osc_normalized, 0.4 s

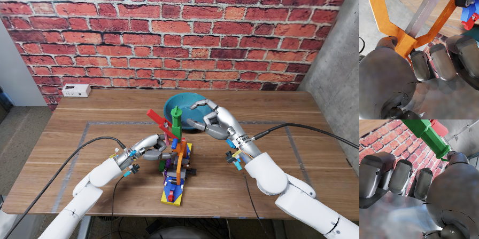R 501 -20 385, 20 98 -1, -98 20 -1, 43, tips -23 -130 249, -20 -182 250, -3 -137 150, 18 -140 143, 34 -151 127. L 509 30 180, -16 -96 -24, 99 -16 0, 26, tips -45 148 237, -44 183 237, -19 146 142, 0 150 131, 19 159 122. Camera 41 8 890, 66 1 -75, 2 -100 0

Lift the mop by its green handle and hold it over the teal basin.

[0.017, 0.152, -0.097, 0.014, -0.006, 0.012, 0.03, 0.000, 0.000, 0.000, 0.000, 0.000, 0.000, 0.000, 0.000, 0.000, 0.000, 0.000, 0.000, 0.000, 0.000, 0.000, 0.000, 0.000, 0.000, 0.000, 0.000, 0.000, 1.00, 0.000, 0.000, 0.000, 0.000, 0.000, 0.000, 0.000, 0.000, 0.000, 0.000, 0.000, 0.000, 0.000, 0.000, 0.000]
